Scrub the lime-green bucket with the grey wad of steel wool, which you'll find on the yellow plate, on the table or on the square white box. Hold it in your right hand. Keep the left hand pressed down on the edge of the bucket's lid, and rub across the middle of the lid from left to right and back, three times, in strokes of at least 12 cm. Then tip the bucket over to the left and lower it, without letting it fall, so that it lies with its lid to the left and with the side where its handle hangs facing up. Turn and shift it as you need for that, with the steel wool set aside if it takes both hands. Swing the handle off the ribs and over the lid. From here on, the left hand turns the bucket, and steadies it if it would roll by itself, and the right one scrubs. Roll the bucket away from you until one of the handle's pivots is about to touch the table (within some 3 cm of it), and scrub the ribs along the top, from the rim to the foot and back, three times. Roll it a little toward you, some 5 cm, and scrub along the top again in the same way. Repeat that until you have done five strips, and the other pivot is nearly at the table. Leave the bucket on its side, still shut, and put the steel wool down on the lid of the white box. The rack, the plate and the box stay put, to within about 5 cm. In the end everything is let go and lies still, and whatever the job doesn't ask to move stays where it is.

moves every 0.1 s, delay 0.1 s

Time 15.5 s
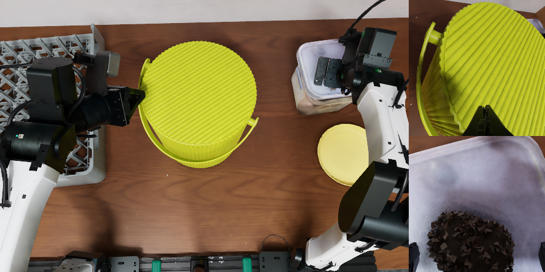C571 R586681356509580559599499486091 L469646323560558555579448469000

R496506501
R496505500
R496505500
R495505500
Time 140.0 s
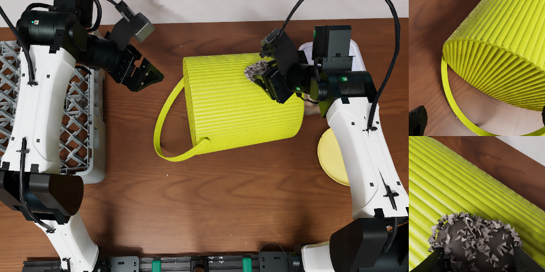C571 R530660342445567550570504571044 L471653342562576521560472425090

R455503489498493501500
R464505489497495501500
R464505490497495501500
R462505491497494500500
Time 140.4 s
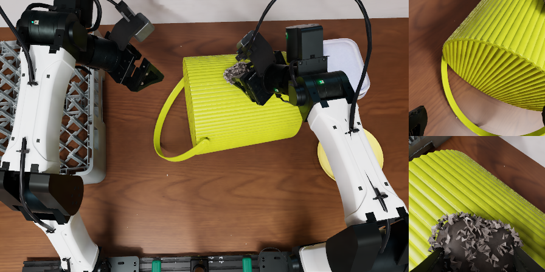C571 R517659340442567547565503576044 L471653342562576521560472425090

R455504490497493500500
R463506492497494500500
R470502494497496500500 L508502501
R473497495497496500500 L516503501
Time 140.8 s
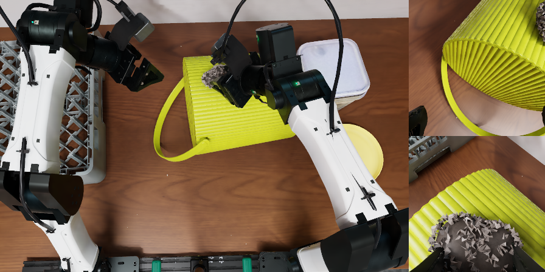C571 R505657338439567543560503580044 L471653342562575522560472425090

R494490498498499501500 L529506501
R517486500498503501500 L541508500
R535481503499506502500 L546509499496499500500
R544480506502508502500 L544511500495498500500
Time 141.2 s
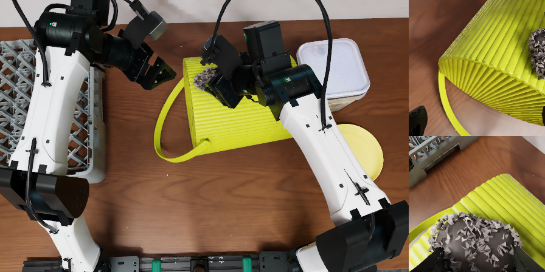C571 R505657336440570538560508580044 L482653344563574523559474423090

R549481505504508502500 L542515503495497501500
R548480502505507501500 L542518506495497501500
R536479498507504501500 L532520507495497502500
R534477493508503501500 L529526509495497502500
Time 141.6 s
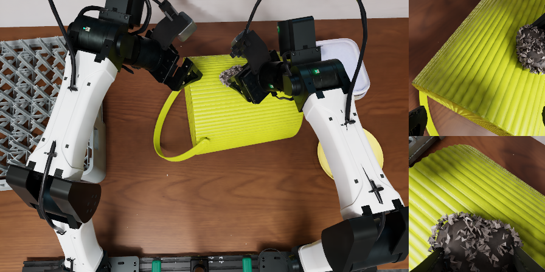C571 R520659339445573541568511572044 L495653343564574522558472424090

R537477489508503502500 L530529510496497502500
R531476491508502502500 L524528507496498502500
R519475491509500502500 L516535503494499502500
R509474489510498502500 L507541503494498503500
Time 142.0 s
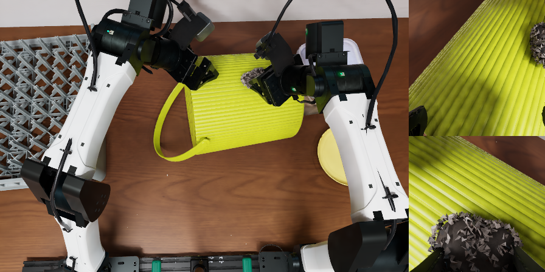C571 R530660338448574543573512568044 L501656345564573524559473424090

R505474486510498502500 L504539499495498503500
R504474486509498502500 L503529494498499503500
R503474487509498502500 L503519477503499504500
R503475487509498502500 L505516464508499505500
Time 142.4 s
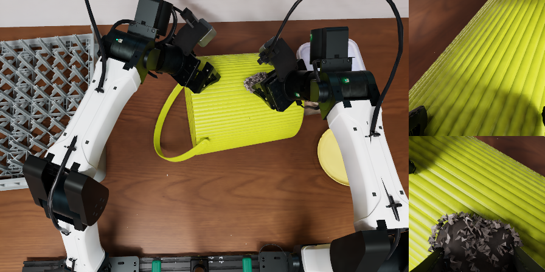C571 R531660334448574542572512568044 L502661346564571529560478423090

R504476488509498502500 L506516456509499507500
R503475489510498503500 L506517456509498507500
R503475490510498503500 L505520464508498507500
R502475491509498502500 L502522470507497506500
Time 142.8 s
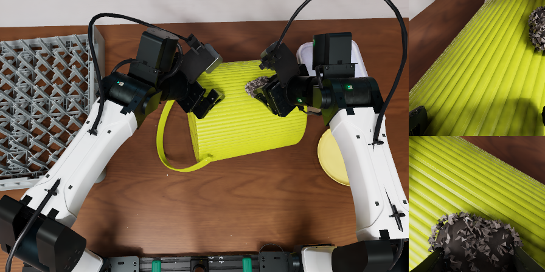C571 R531659331447573543572512569044 L505659332563566541559494419090

R502476493509499502500 L501522473507497506500
R503476493509499502500 L500521474507496507500
R503475492509499502500 L500521474507496507500
R503475492509499502500 L500521474507496507500
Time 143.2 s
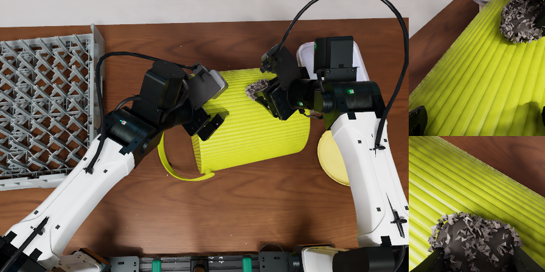C571 R532659330447573543572512569044 L506659323562560551559507420090

R503475490509499502500 L500524469511496507500
R503476489509499502500 L501525465513496508500
R503476491509498502500 L499525473509496508500
R503476490509498502500 L498525481507496509500
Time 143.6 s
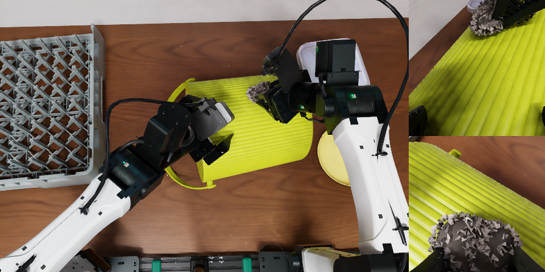C571 R532659328447573543572512569044 L509660311562552559558521421090

R503477489509498502500 L497525486507495508500
R503477487509498502500 L496521489504496508500
R502477487509498502500 L496516493501497508500
R502478489509499502500 L497509496499497507500
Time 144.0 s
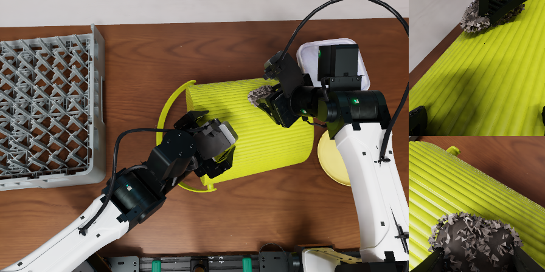C571 R533659326447573543572512569044 L509661308559548565560529425090

R502479491509499502500 L498504495498498506500
R502479493509499502500 L500500496498498505500
R502478494509499502500 L502497498499499503500
R502478495509499502500 L503495499
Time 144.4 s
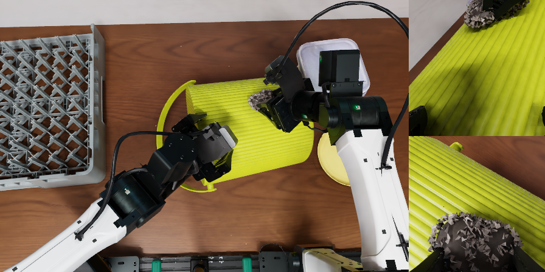C571 R533659324447574542572512569044 L508661306556551565559530425090

R502478495509499502500 L504492499
R502478495509499502500 L504489499
R502478495509499502500 L505486499
R502478496509499502500 L505486500
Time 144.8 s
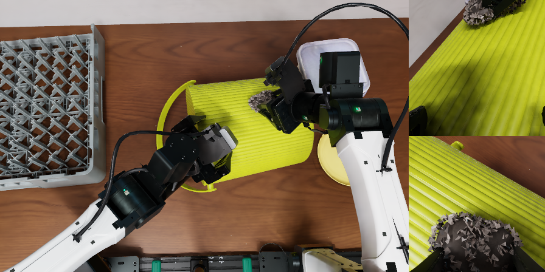C571 R533659323447573543572512569044 L507661305555553564558530425090

R502478496509498502500 L506487501
R502478497509498502500 L505489502
R501478497509498502500 L505490502
R500481497508498502500 L505490503
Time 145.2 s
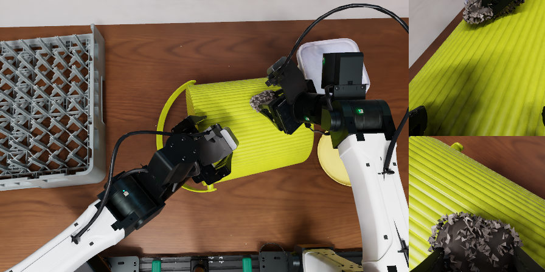C571 R534657323447572545572510569044 L508660305556553564558530425090

R499488499505499501500 L505490503
R500495501 L504493503
R500499502 L502499502
L501503501
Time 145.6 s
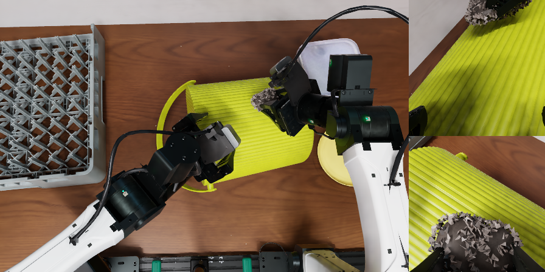C571 R533654322445569547571508570044 L509656305556551566560531426090

L501504501
L501504501
L501503500
L501502500
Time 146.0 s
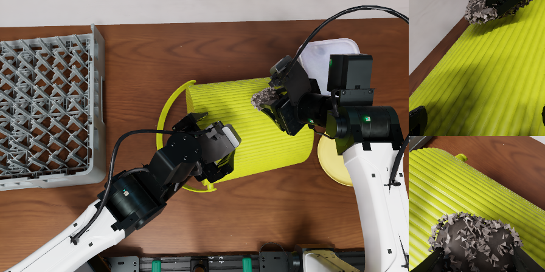C571 R533653322445569547571508570044 L509657305555551566560531426090

hold
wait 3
R491498512500499500500 L502504490507500502500
R481496523500497500500 L504508480515500504500
R483496523 L499512482514499505500
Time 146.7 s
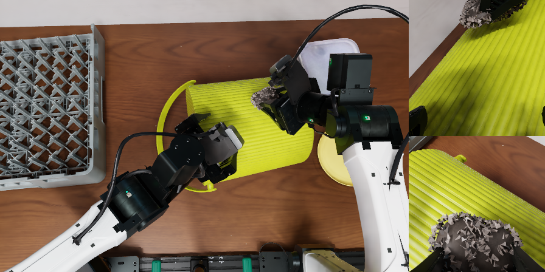C571 R532653325444569547569507572044 L513656303557546568559534427090

R481495513500498500500 L491520482517497509500
R481494504501498500500 L491519482522497509500
R476492501501497500500 L491525477525498511500
R475494500501498500500 L488530478526496513500
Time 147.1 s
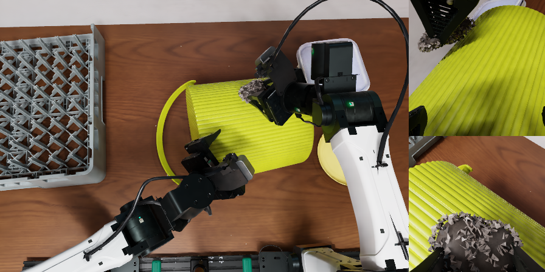C571 R525653326442569544566508575044 L516660295557533575557550434090

R474494501501498500500 L485537487527495515500
R474496500500498500500 L483545495527494516500
R474498500500498500500 L481548507518494518500
R473499501500498500500 L481543512509496519500
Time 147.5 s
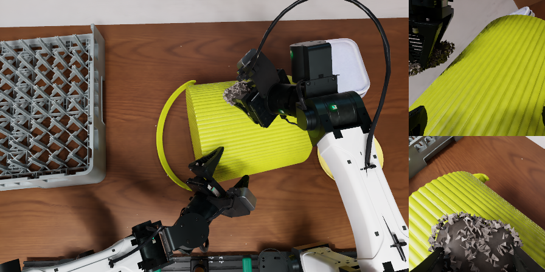C571 R516652325440568542562506578044 L516668291554514583556567452090

R473502500500498499500 L484520517501498512500
R473504500499498499500 L486506521495499506500
R473507499499498499500 L491500518493501503500
R473510499499498499500 L493498516491501500500
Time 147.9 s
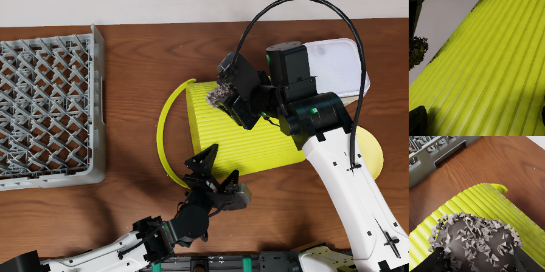C571 R507653324438567540558505582044 L513671297550521584550572452090

R480516500 L495501509493501499500
R487524499497500499500 L495504504495501498500
R510525502495504498500 L495505501497501499500
R527519504495507498500 L495506501
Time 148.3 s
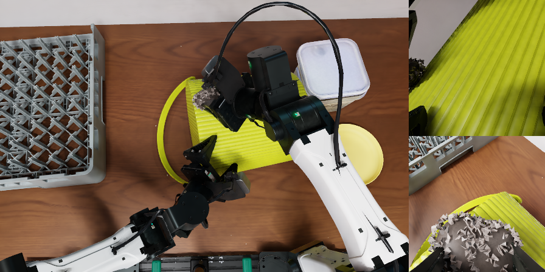C571 R502656323436566539555504583044 L512669299550523583551570450090

R538512506496508499500 L495506501
R545513505496508499500 L495506501
R544513502496507499500 L495506500
R543512500496506499500 L495506500
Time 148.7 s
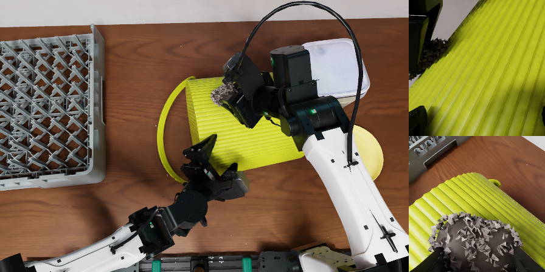C571 R516657328440566545564506576044 L512669299551524582551569448090

R530511497497503498500 L495507500
R530511498497503498500 L496507500
R533511498497504499500 L496507499
R542512500496506499500 L496507500
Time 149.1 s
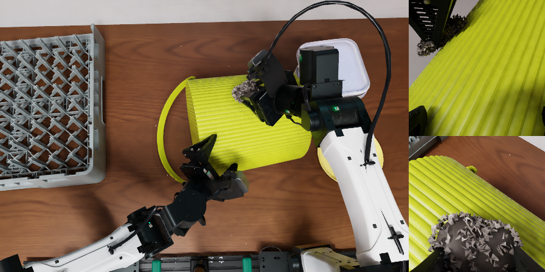C571 R527659330444567548569507572044 L512669299552524582551568447090

R529510498497503499500 L496507500
R528510498497503499500 L497507501
R532511500497503500500 L497506501
R540511502496505500500 L497506501
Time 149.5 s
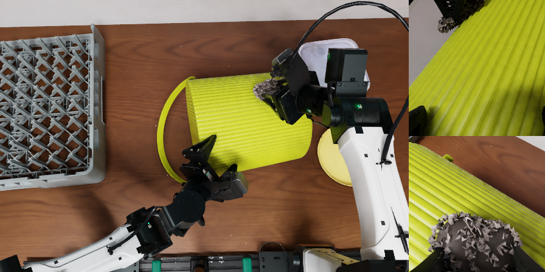C571 R540660331448568552575507566044 L512669299553524582551568447090

R527510501497502500500 L497506501
R527510503497502500500 L497506501
R533511504496504500500 L497506501
R542512506496506500500 L497506501
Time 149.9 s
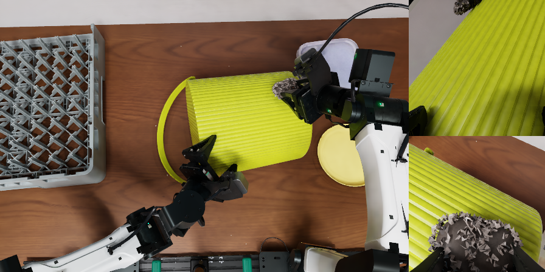C571 R550661332450568554578508562044 L512669299553524582551568447090

R531511505496504499500 L497506501
R501508500497499499500 L497506501
R475505496497495499500 L497506501
R462504493498493499500 L497506501
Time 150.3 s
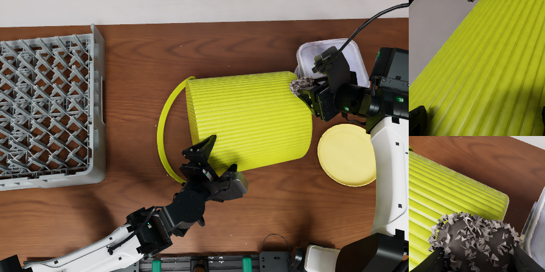C571 R556661334452568555580508560044 L512669299553523582551568447090

R465504492497494500500 L497506501
R467504490497496500500 L497506501
R465504490497496500500 L497506501
R457503488497495500500 L497506501
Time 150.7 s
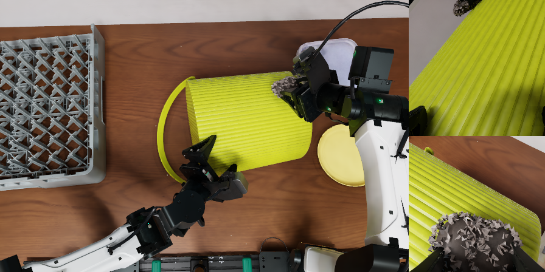C571 R543660332447567552574506567044 L512669299553523582551568447090

R467505490496497500500 L497506501
R469505491496497500500 L497506501
R466505491496497500500 L497506501
R458504489496495500500 L497506501
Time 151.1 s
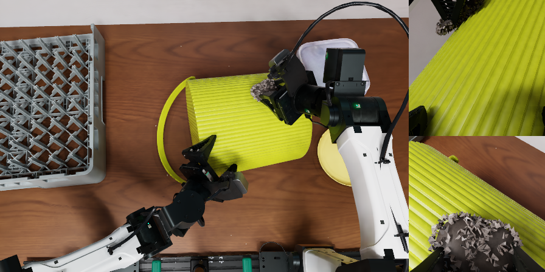C571 R531659330444567548568505573044 L512669299553523582551568447090

R468505490496497500500 L497505501
R469505491496498499500 L497506501
R466505491497497499500 L497506501
R460504490497496499500 L497505501
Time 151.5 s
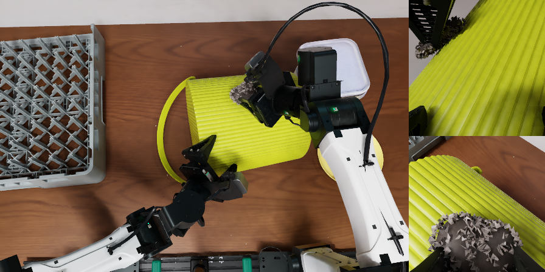C571 R519658328440566545563504577044 L512669299553523582551568447090

R469505491496497499500 L497505501
R474505493495498499500 L498505501
R476504495496498499500 L498505501
R476504496496498499500 L497505501
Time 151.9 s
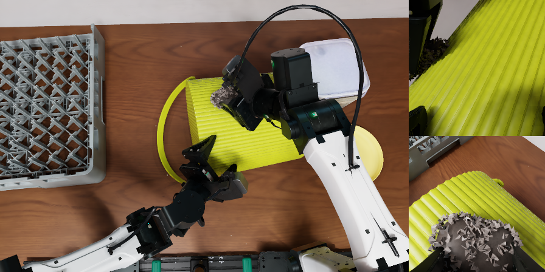C571 R510657325438566542559504581044 L512669299553523582551568447090

R479504497496499499500 L498505501
R483505499497500499500 L498504501
R486505500497500499500 L498504501
R487505500497500499500 L498504501
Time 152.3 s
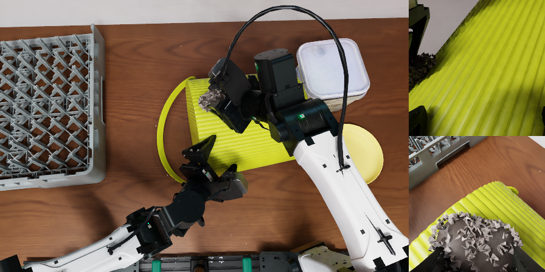C571 R504656323437566540557504582044 L512669299553523582551568447090

R488504501497500499500 L498504501
R487504500497499499500 L498504501
R487504500497499499500 L498504501
R490504500 L498504501
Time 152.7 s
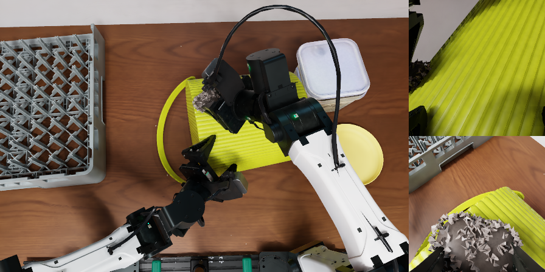C571 R501656323436566539555504583044 L512669299552523582551568448090

R493504501497501499500 L498504501
R495504501498501499500 L499504501
R496504501 L499504501
R496504501 L498504501
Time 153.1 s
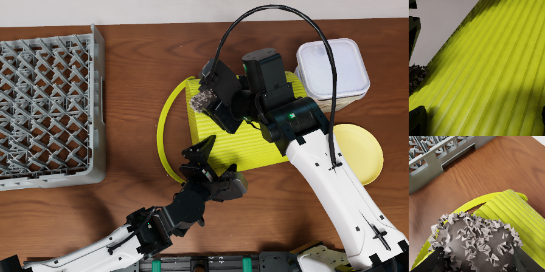C571 R501656323436567539555505583044 L512669299552523582551568448090

R496504501 L498504501
R497504501 L498504501
R498504501 L499504501
R499504500 L499504501
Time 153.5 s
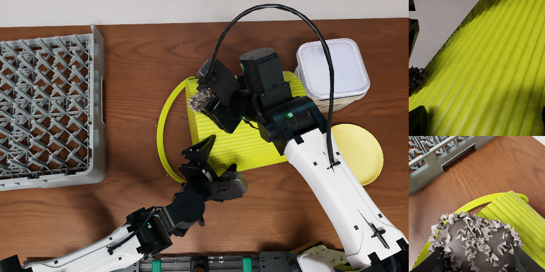C571 R500656323437567539556505583044 L512669299552523582551568448090

R500503500 L499504501
R500503500 L499504500
R500503500 L499504500
R500503499 L499504500
R500502499 L499504500
R500502499 L500504500
R500502499 L500504500
R500502499 L500504500
R501502499 L500504500
R501502499 L499504500
R515505501499502499500 L499504500
R530508503498505499500 L500504500
R541510504498507499500 L500504500
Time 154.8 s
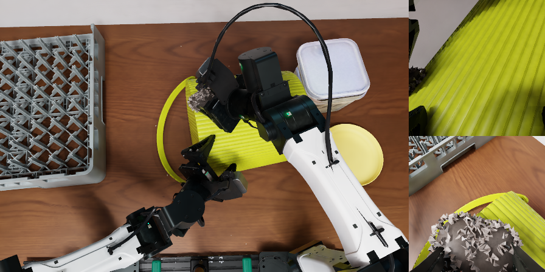C571 R501656324436567539556506582044 L511669299552523582551568448090

R540510504499507499500 L500504500
R541510502499506498500 L500504500
R545511501499506498500 L500504500
R551510502499507498500 L500504500
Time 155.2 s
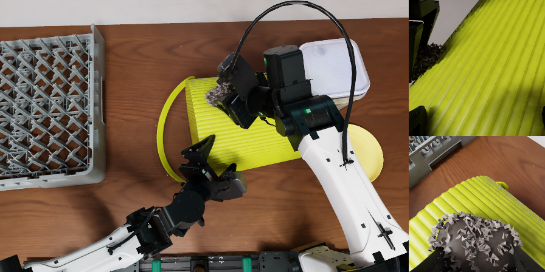C571 R512657327439566543563508577044 L511669299552523582551568448090

R539509499499505498500 L500504500
R538510499499505498500 L500504500
R542510499500505498500 L500504500
R550510500499507497500 L500504500
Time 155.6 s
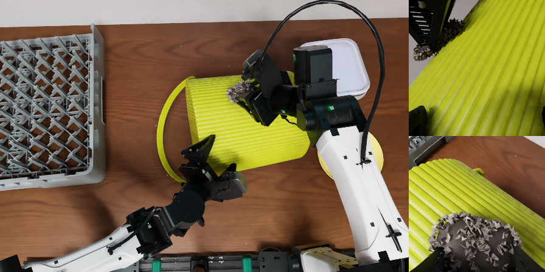C571 R524658329441567546568509573044 L511669299552523582551568448090

R538509499499505497500 L500504500
R538509499500505497500 L500504500
R542509500500506497500 L500504500
R550511502499507498500 L500504500
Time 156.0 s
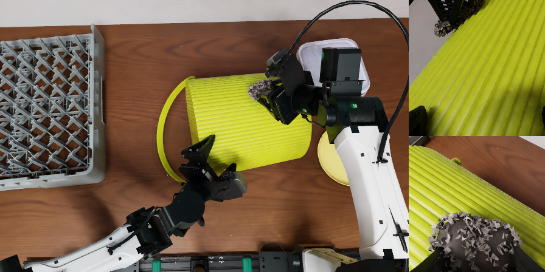C571 R536659331446567550573509568044 L511669299552523582551568448090

R537510501499505498500 L500504500
R537510502499504498500 L500504500
R542510502498506497500 L500504500
R552510504499508497500 L500504500
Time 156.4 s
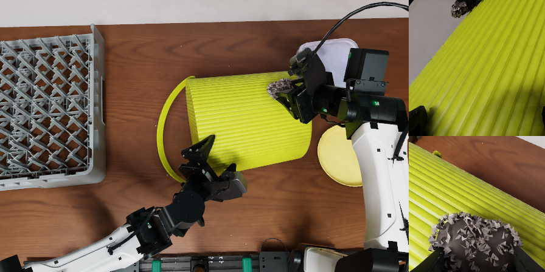C571 R547661332447567552576511563044 L511670299551524582551569448090

R540509503499506496500 L500503500
R510506499500500496500 L501502500
R484503496501496496500 L501501500
R471500493501495496500 L502501500
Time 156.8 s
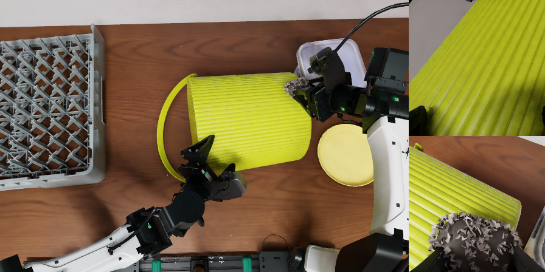C571 R553662333450568553579510561044 L511670299551524583551569449090

R472501491500495497500 L502501500
R470502490499496499500
R468502490499496500500 L502501500
R460501488499495500500 L502501500
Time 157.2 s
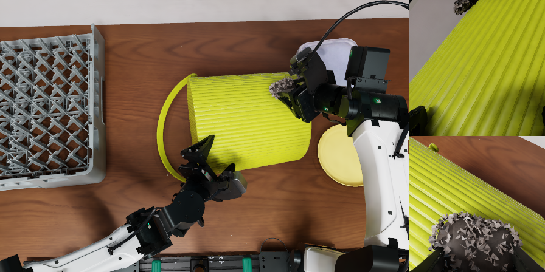C571 R542660332448568551574506567044 L511670299551524583551569449090

R470503489498496500500 L502501500
R470503490498497500500 L502501500
R467503490499496500500 L502501500
R459501488499495501500 L502501500
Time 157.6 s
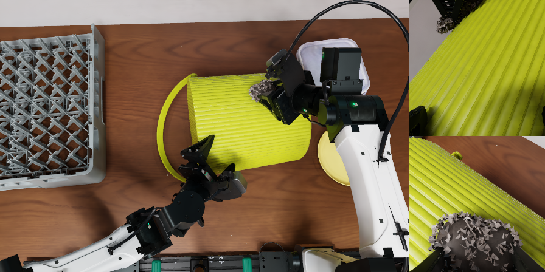C571 R530659330445568548569505572044 L511670299551524583551569449090

R471503489498497501500
R472504490498497501500 L502501500
R468503490498496500500 L502501500
R460502489499494500500 L502501500
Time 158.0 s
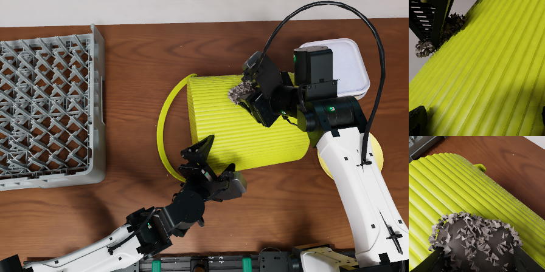C571 R518658328442567545564505576044 L511670299551524583551569449090

R470503490498496500500 L502501500
R469504492498496500500 L502501500
R466503493498496500500 L502501500
R458503492498494500500 L502501499
